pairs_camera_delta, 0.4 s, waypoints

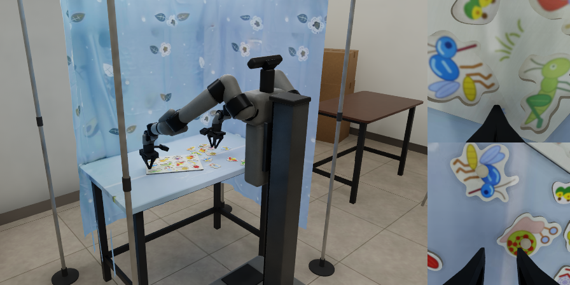R 1 20 2157, -13 96 23, -68 -26 69, 27. L -338 130 1983, -1 94 35, 57 30 -76, 0. Camera 820, 0 -94 -34

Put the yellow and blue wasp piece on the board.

R: position x=+69 y=-33 z=+98 rotation rx=-0.2 ry=+10.4 rz=+3.4 grip=+2 | L: position x=+4 y=+6 z=+0 rotation rx=-0.3 ry=-0.1 rz=-0.3
